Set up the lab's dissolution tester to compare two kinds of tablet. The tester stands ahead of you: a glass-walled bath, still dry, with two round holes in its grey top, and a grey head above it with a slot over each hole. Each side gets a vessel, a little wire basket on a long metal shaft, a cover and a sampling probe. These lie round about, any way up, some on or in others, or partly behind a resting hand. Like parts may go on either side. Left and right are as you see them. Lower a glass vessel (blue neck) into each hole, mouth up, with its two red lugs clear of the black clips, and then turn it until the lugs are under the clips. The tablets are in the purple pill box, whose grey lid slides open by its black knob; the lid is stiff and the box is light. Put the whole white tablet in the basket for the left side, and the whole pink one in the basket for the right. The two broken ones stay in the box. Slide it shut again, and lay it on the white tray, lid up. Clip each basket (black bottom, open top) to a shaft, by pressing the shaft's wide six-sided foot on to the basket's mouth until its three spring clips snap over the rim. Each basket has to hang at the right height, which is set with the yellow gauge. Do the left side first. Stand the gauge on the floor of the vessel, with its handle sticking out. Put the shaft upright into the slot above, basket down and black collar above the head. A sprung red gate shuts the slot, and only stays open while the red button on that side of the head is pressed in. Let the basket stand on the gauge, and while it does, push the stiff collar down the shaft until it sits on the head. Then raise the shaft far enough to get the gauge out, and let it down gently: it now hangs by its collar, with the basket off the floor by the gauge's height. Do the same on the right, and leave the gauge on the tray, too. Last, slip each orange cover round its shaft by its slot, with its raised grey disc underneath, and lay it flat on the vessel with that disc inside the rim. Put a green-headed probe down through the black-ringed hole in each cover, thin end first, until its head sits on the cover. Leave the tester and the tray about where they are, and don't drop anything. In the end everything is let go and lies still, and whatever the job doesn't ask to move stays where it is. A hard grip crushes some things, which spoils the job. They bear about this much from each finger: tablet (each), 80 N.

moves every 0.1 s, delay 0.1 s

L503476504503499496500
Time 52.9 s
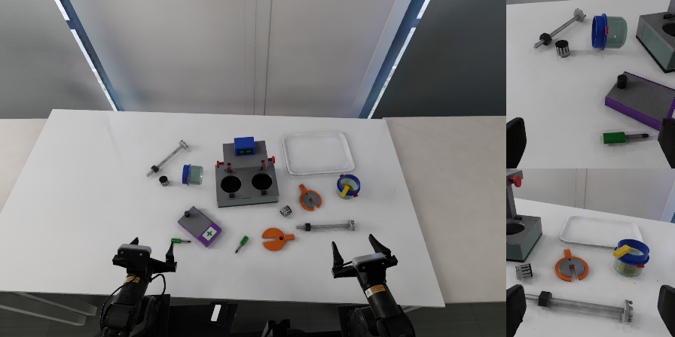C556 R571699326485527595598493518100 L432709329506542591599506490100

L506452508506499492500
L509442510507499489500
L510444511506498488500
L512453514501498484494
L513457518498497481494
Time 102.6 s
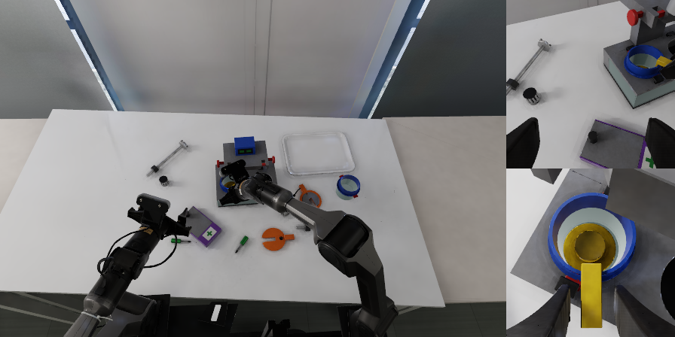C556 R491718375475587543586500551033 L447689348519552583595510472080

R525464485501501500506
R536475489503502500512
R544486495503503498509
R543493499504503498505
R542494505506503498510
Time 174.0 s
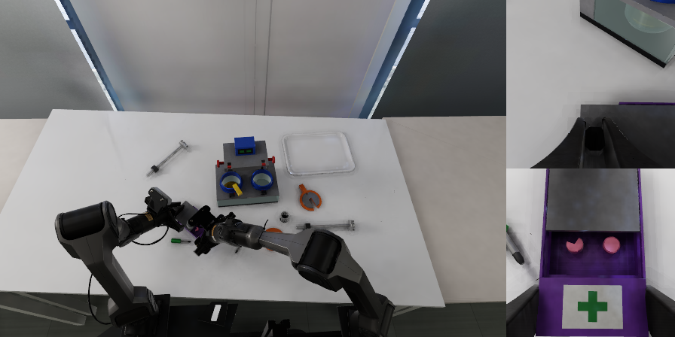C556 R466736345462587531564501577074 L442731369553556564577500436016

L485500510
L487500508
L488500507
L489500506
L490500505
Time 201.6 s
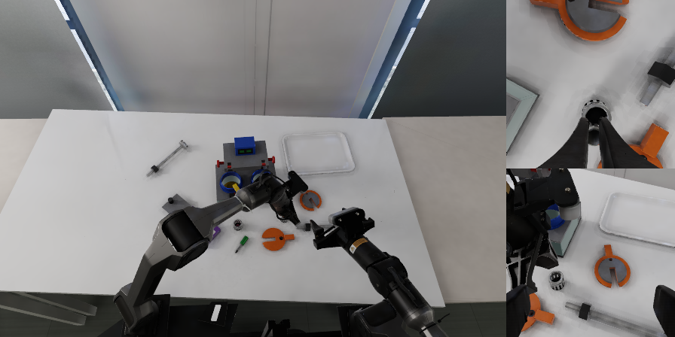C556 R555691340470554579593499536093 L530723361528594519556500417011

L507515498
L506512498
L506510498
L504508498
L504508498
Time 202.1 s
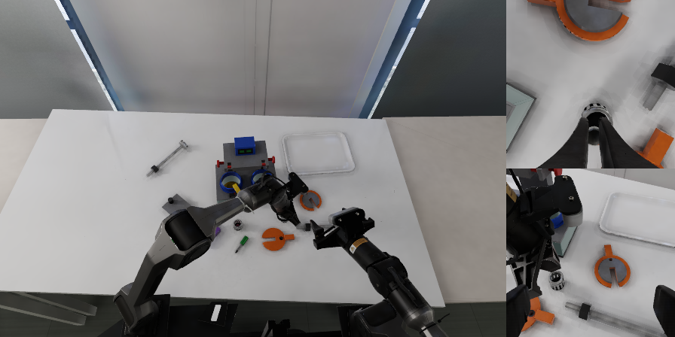C556 R555691340470554579593499536093 L531725362528594520556501417011

L504507498
L504507497
L503506498
L502504498
L500503498
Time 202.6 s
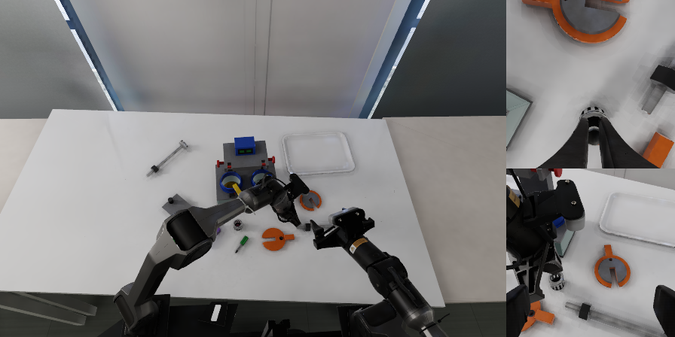C556 R555691340470554579593499536093 L532726361529594520555501417011

L500502498
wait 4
L500503500
L500506499
L500506499
L500506499
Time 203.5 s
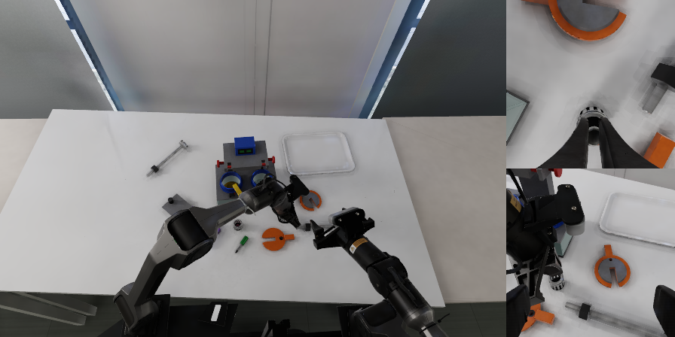C556 R555691340470554579593499536093 L532728361528594519555501416011

L500505500
L501503500
hold
hold
hold
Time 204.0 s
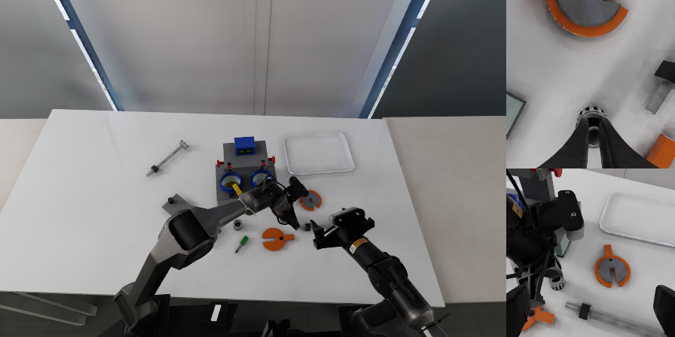C556 R555691340470554579593499536093 L532729361528594519555501416011

hold
hold
L500500500500500500514
L500500500500500500512
L500500500500500500507
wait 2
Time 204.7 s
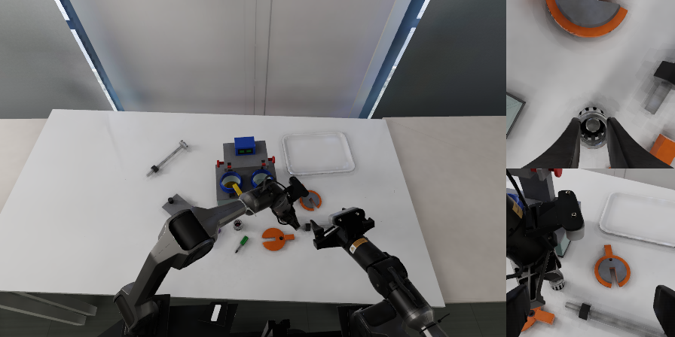C556 R555691340470554579593499536094 L532729361528594519555501416022

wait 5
L498488500501500500500
L495476501
L481473501508500501500
L468472501514501503500
L471480502513501503500
L469485504514501502500
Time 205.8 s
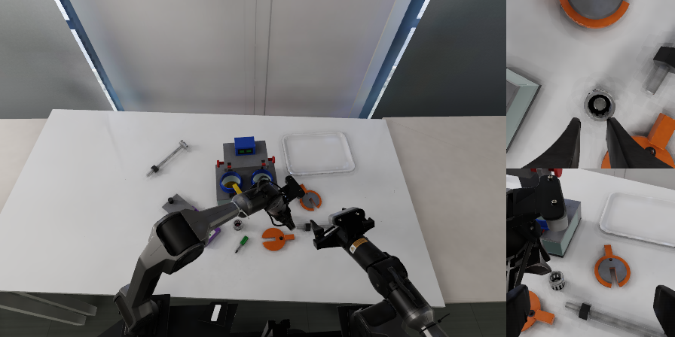C556 R555691340470554579593499536094 L526724360527593525553508416022

L465486504515502501500
L462486503516502501500
R486498506497496500500 L461486503516503500506
R472497512495493499500 L460486503515504498506
R462495515493491499500 L459486502515505498500
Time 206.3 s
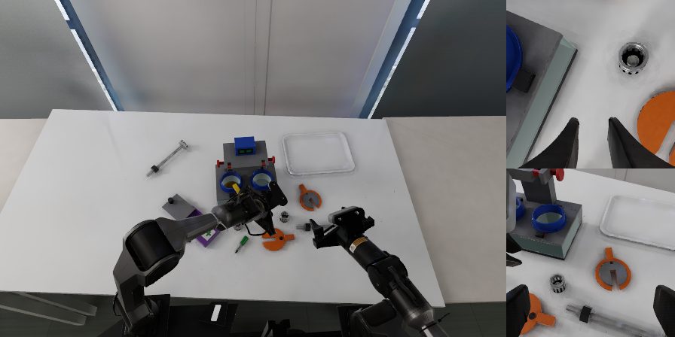C556 R553689341469554578593499537094 L512721359526588540549524416026

R471500511493494499500 L471488503511503498500
R471505510492494498500 L471489502511503497500
R467510509491493496500 L467490500511503496500
R461511510490492496500 L460491498511504496500
R473510507492495496500 L471492500508503497500
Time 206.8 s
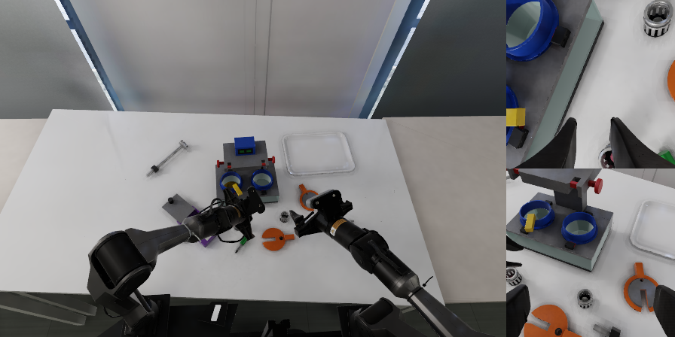C556 R538688347461560570588502548094 L497718358531580551545534418027

R473513505492495496500 L471492500507502496505
R468515504492494496500 L468492499508501494505
R461518505492493495500 L460493498508501494500
R472515503493495496500 L471495498506501495500
R473516501494496496500 L471496499505500495500
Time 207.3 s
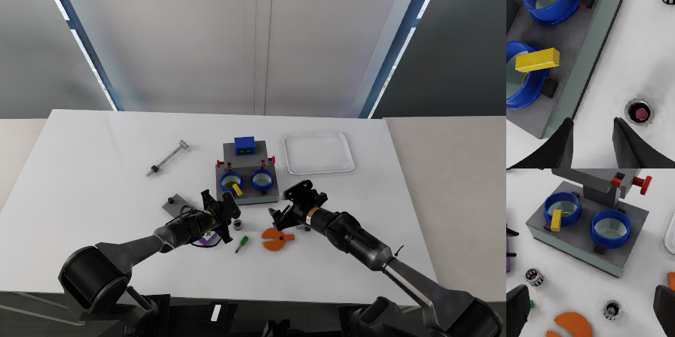C556 R524691351457567560583503556094 L483717357537574557546538420032

R470519500493495495500 L467496500505499494500
R463522500493494495500 L460497499505498494500
R474518499494496495500 L472497498504498495500
R474519497494496495500 L473498499502497495500
R471521496494496495500 L469499502501495494500
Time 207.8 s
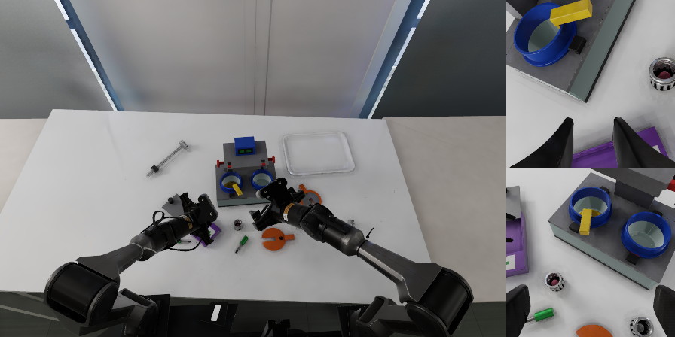C556 R511696352456573553579503561094 L470717356540568561551538423032

R466525496494495494500 L462500502501493493500
R475521496495496495500 L473500500501495494500
R476522494495496495500 L474501501499495493500
R474524492495496495500 L470502504498493492500
R469528490494495494500 L465505504496492491500
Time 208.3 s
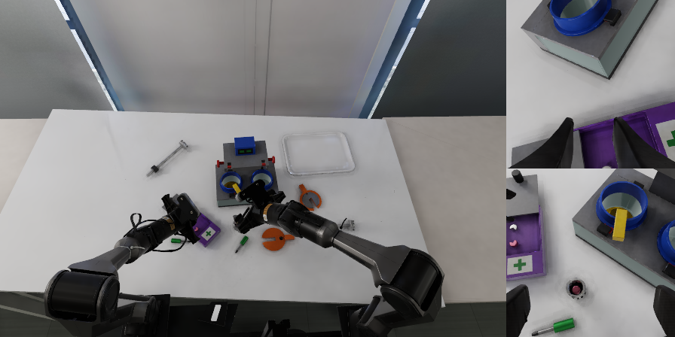C556 R498702351456577546575503566094 L457717358541564565561534428032

R478523491496497495500 L475506501496495493500
R479524490496497494500 L476507502496495492500
R476527489496497494500 L473507505495495490500
R471531487495496494500 L467507508495493488500
R480525489496497495500 L477504508497495491500
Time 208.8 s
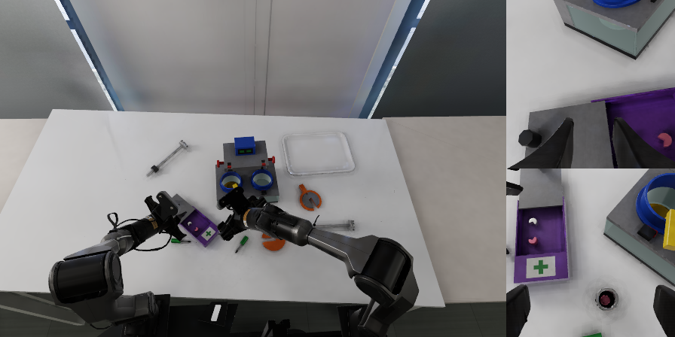C556 R486710348457581540571503571094 L445720360542563565571522433032

R482525488496497494500 L477504510497497491500
R482526487497497494500 L475504512497498490500
R481527487497497494500 L472504512497498489500
R484526487497497494500 L476504510498499491500
R491519491497498495500 L485502507499499494500
